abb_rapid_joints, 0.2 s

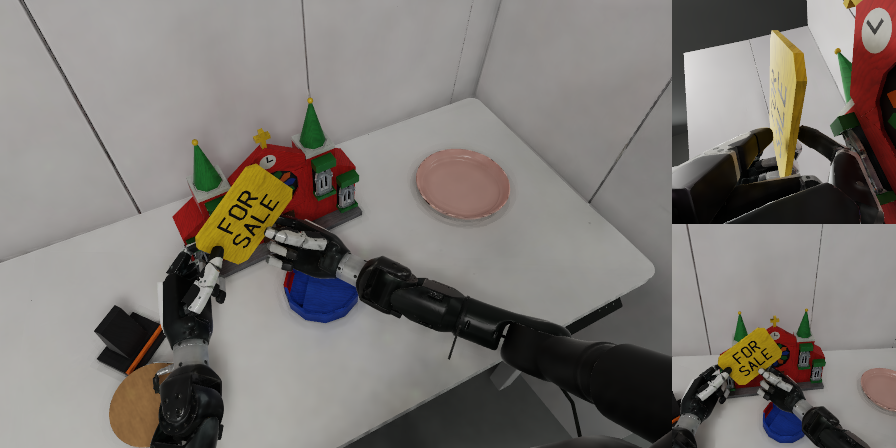R joints -28 -9 39 22 73 -4 -7, 548 36 177, 12 75 66, 96 9 -28, 22, tips -7 129 176, -6 172 177, -9 118 108, -35 125 113, -59 129 105. L joints -18 28 -33 -1 -62 -2 22, 534 115 198, 28 -82 50, 96 24 -15, 7, tips 6 135 177, 6 164 175, 12 122 112, 39 125 116, 64 129 106. Camera 92 140 789, 53 -28 -80, -46 -89 0
T_ROB_R: MoveAbsJ [-27.6,-9.0,38.8,22.1,72.5,-3.9,-6.9], vmax, fine, tool0;
T_ROB_R: g_MoveTo 21.7;
T_ROB_R: Set_thumb [-7.2,128.6,175.8];
T_ROB_R: Set_index [-5.9,172.0,176.5];
T_ROB_R: Set_middle [-8.8,118.3,108.1];
T_ROB_R: Set_ring [-34.5,125.3,113.0];
T_ROB_R: Set_little [-58.8,128.8,105.5];
T_ROB_L: MoveAbsJ [-18.3,27.7,-33.3,-0.7,-62.2,-2.4,22.1], vmax, fine, tool0;
T_ROB_L: g_MoveTo 7.0;
T_ROB_L: Set_thumb [6.1,135.3,176.7];
T_ROB_L: Set_index [6.3,163.8,174.8];
T_ROB_L: Set_middle [11.8,121.5,112.1];
T_ROB_L: Set_ring [39.0,125.1,115.5];
T_ROB_L: Set_little [64.0,129.0,105.7];

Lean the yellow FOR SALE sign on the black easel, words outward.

T_ROB_R: MoveAbsJ [-25.5,-11.7,38.2,21.9,73.1,-3.8,-4.0], vmax, fine, tool0;
T_ROB_R: g_MoveTo 29.1;
T_ROB_R: Set_thumb [-7.1,129.3,175.6];
T_ROB_R: Set_index [-5.9,172.1,176.5];
T_ROB_L: MoveAbsJ [-18.3,27.7,-33.3,-1.0,-62.1,-2.8,22.0], vmax, fine, tool0;
T_ROB_L: g_MoveTo 0.0;
